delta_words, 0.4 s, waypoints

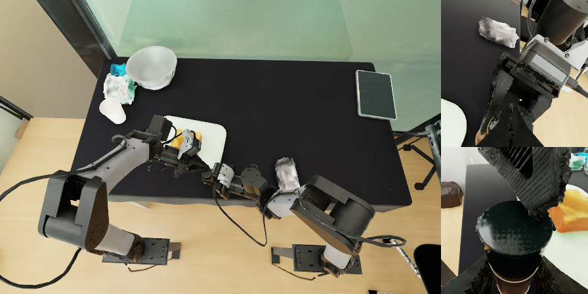R -51 749 208, -90 29 34, 35 -3 94, 37. L -54 683 219, 90 38 -20, -2 -42 -91, 0. Camera 805, -1 92 39, 100 1 0

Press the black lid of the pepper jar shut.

R right 4 down 12 near 1 tipnear 3 tipright 2 close 37 L left 10 down 9 near 14 tipnear 9 ccw 1 tipleft 1
